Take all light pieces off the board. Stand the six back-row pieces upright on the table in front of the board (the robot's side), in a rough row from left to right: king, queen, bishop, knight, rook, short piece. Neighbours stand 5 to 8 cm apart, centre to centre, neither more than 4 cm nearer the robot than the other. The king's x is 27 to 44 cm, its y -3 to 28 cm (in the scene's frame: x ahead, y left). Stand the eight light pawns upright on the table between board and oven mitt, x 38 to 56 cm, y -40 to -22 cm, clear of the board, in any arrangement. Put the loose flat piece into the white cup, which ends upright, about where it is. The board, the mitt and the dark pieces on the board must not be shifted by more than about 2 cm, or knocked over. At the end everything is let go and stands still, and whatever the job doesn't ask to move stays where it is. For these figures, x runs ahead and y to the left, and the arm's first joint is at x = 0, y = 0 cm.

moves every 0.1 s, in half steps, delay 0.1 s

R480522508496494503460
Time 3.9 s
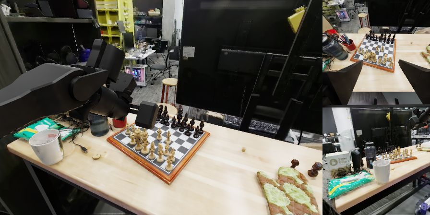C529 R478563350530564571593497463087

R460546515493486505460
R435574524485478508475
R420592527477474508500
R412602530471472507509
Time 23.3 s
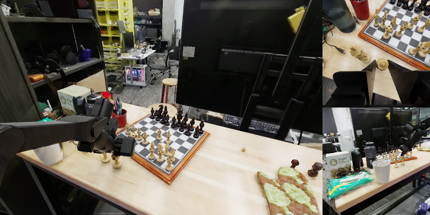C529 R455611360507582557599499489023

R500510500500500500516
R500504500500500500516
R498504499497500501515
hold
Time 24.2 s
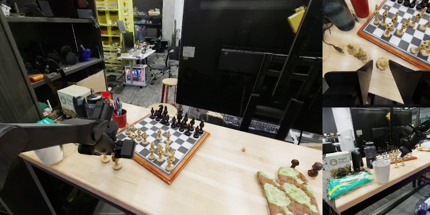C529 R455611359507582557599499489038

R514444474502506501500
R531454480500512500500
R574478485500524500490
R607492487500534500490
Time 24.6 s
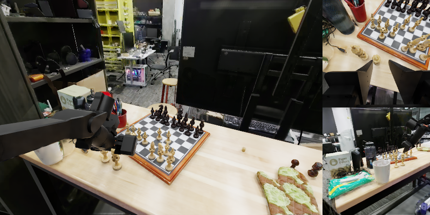C529 R461602355511582556598499482030

R628498484500538500500
R630496485500538500500
R634498483500538500500
R630498485501536498500
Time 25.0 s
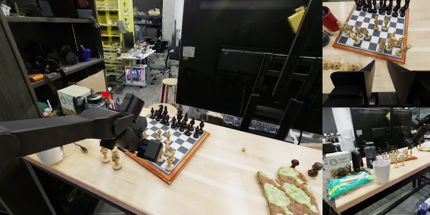C529 R488602352526582551589499455027

R606498488501528498500
R583498492500520500500
R543498496500510500500
R514500499
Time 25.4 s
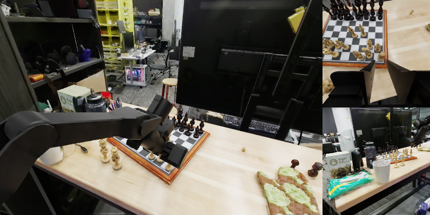C529 R505602350534582547581499442027

hold
hold
hold
R510520512
R519542524
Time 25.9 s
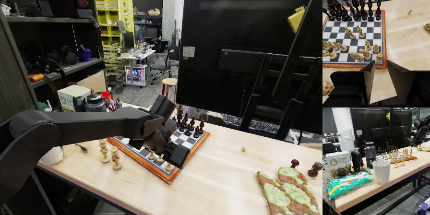C529 R505603351534582547582499442027

R521546525
R516536522
R511524517
R510516512
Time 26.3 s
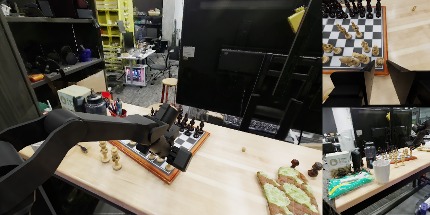C529 R509611355534582546582499442027

R504508505500500500472
R501502503500500500472
R500498500500500500486
R500500500500500500489
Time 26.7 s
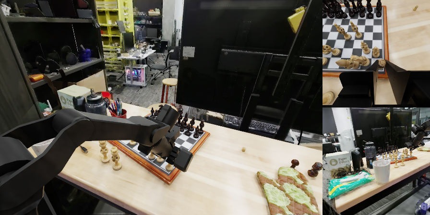C529 R509611356534582547582499442012

R498488499500500500489
R496478495500500500489
R493466487
R490460481
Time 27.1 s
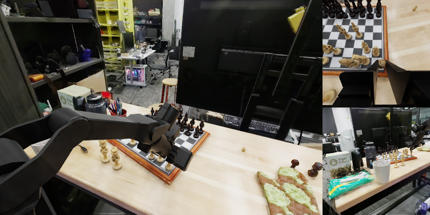C529 R508608355534582547582499442012

R492474489
R497490496
hold
hold
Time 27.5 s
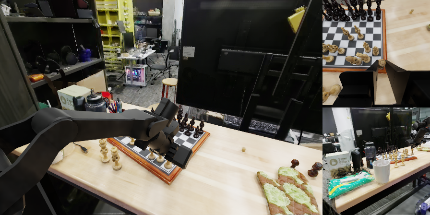C529 R507605354534582547582499442012

hold
R483508473
R465520443499502502490
R450534419
R446540410500504500490
R464546440
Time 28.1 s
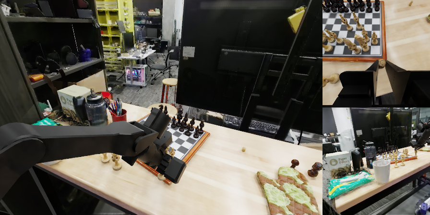C529 R499610339534582546581499441012

R485546474
R496532495
R498524499
R500510500500500500516
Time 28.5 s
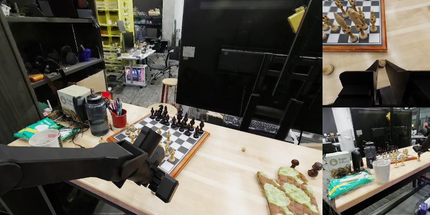C529 R497616336535581547581499441012

R501506498500502500516
R499506497499500502515
hold
hold
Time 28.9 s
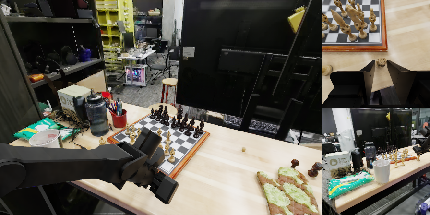C529 R497618336535582546580499440027

hold
hold
R489470494500502500500
R480440487
R474414527498518504500
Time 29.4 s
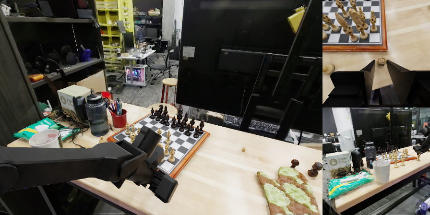C529 R494612335535582546580499440027

R474410566496534507500
R471436609498548508500
R473470628495554509500
R474492617495540509500
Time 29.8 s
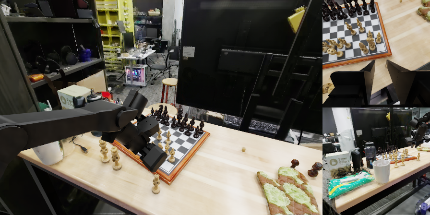C529 R489600354542585531560500420027

R480496593499526506500
R492500550499512502500
R498500517
hold
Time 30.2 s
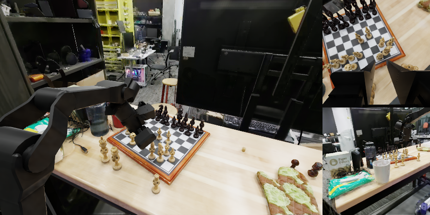C529 R487600366544586525550500413027

hold
hold
hold
R512522507500500500495
R522544514498500499495
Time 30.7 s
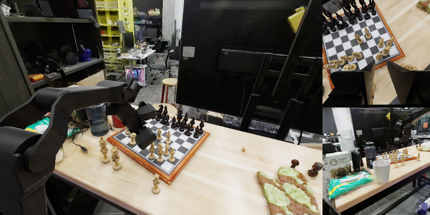C529 R487600366544586525549500413026

R525550513
R519540510
R513526509
R508520506
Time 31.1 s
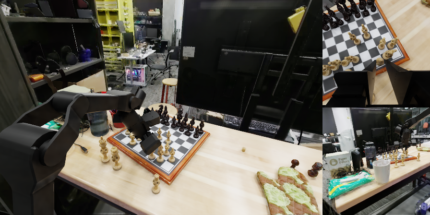C529 R492609368544586524549499413022

R504510502500500500478
R503502499500500500478
R501500498500500500488
R500502500500500500488
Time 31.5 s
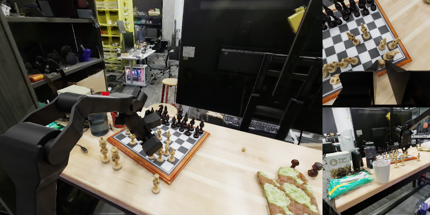C529 R492610369544586524549499413013

R498490499500500500488
R496478498
R488464498
R479460498
R485474499
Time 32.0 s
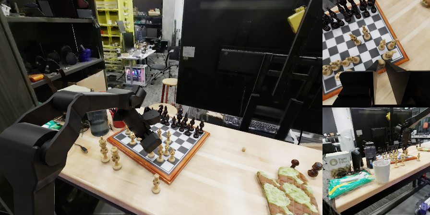C529 R490605368544587524550498413013

R494492499
hold
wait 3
R480506482502486501490
R457512466502472501490
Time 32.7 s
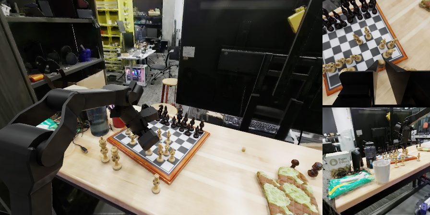C529 R488604367544586525551499414013

R435520447498446499490
R422522438498428499490
R426532443498432499490
R437538453501446498490
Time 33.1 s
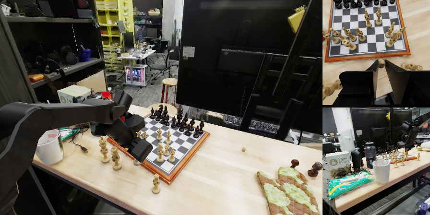C529 R474608356528587541582500443013

R465538472501472498490
R482538488500490500490
R496526498
R500520500
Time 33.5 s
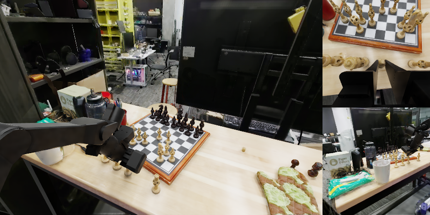C529 R469614352524586545589500454013

R500510500500500500517
R498506499498500499517
R499504497497500501516
hold
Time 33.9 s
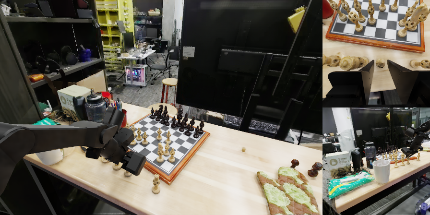C529 R469616352524586544589499454030

hold
hold
hold
R496476491
R491452484
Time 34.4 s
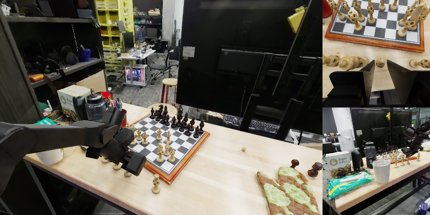C529 R469615352524587544589499453029

R497444485
R507452490503498499500
R544472507505500496509
R575486524507504495509
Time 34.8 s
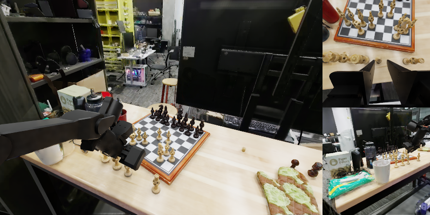C529 R471606350524586545589499454033

R602496534507504495505
R611498539509500496500
R596498533507500495500
R573498525
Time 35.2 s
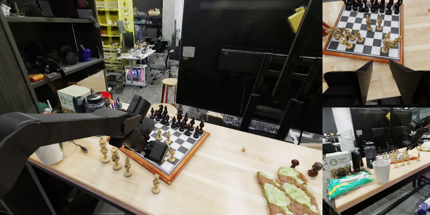C529 R489605357527583549588499452038

R536498513
R512498504
hold
hold
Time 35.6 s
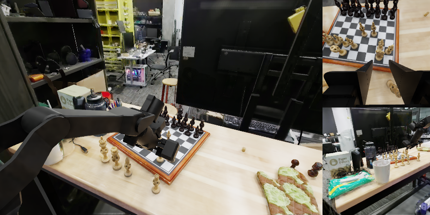C529 R496605359528582550588499452038

hold
hold
R510526512500502500500
R515550526
R516554529
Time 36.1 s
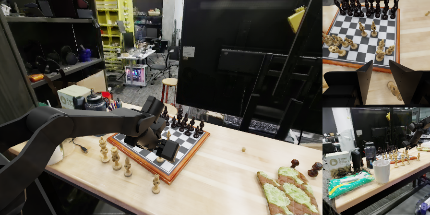C529 R497610362528582550588499452038

R514544525
R511530517
R507518513
R503506506501500498462
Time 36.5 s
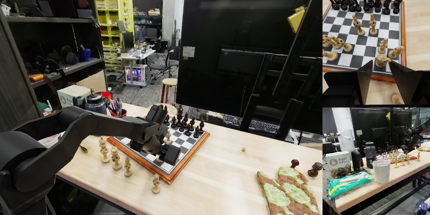C529 R499617365528582550588499452038

R501502503501500498462
R500500500500500500477
R500500500500500500480
R498488499500500500480
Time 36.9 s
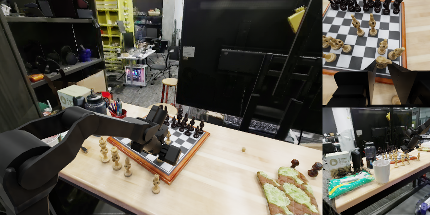C529 R500617366529582550587499452021

R496478495500500500480
R492464489
R486460484
R490474488
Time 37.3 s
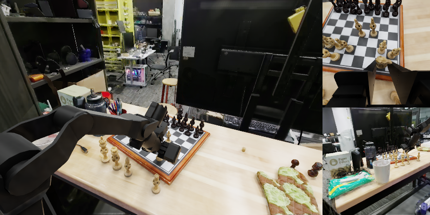C529 R498611364528582550588499452021

R497492496
hold
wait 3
R483506482
R467510460500496500490
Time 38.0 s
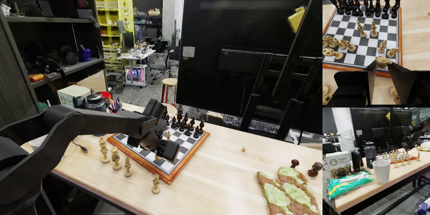C529 R497610362529582550588499452021

R447522433499494502490
R435526418500494500490
R441534428500494500490
R457540448
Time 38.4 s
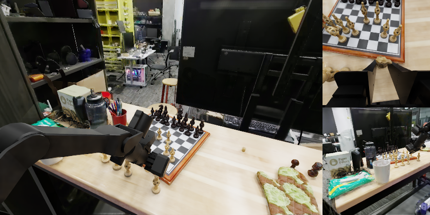C529 R485615348526582551589499455021

R478538473
R490536488
R499524497
R498520499
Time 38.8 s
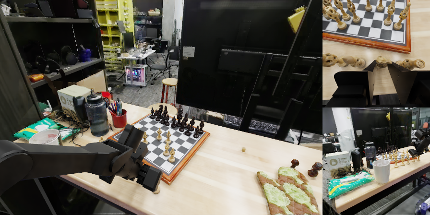C529 R483622344526582551590499456021

R500510500500498500523
R500504500500498500523
R499504497499500502521
hold
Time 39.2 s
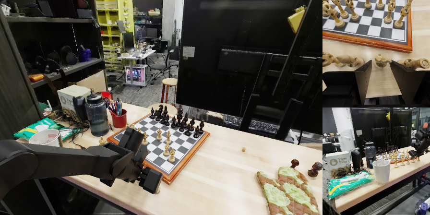C529 R483623344526582552590499456044

hold
hold
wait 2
R495468493
R492438482
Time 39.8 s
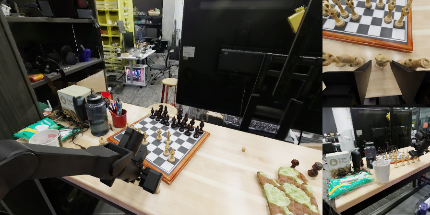C529 R483622344526582552590499456043

R491410484
R491402491
R491430534500492500495
R492462575500486500495
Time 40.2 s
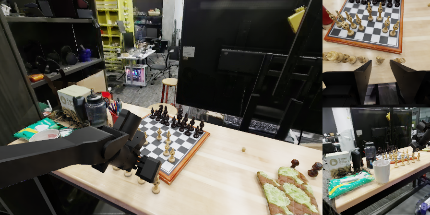C529 R481604344525582552590499457039

R483488613500482500500
R476496630500480500500
R456506633500478500500
R444512627503476499500
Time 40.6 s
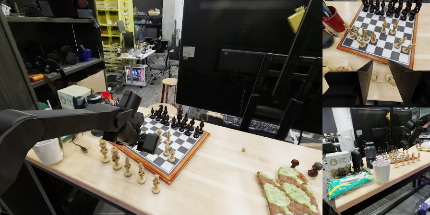C529 R476604368517582555596499471037

R442516601501480498500
R450514577500484500500
R473506538500492500500
R492502511
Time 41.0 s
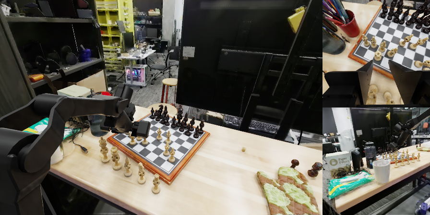C529 R467606383511582557598499481037

hold
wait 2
R505522512
R508544527
R509548530
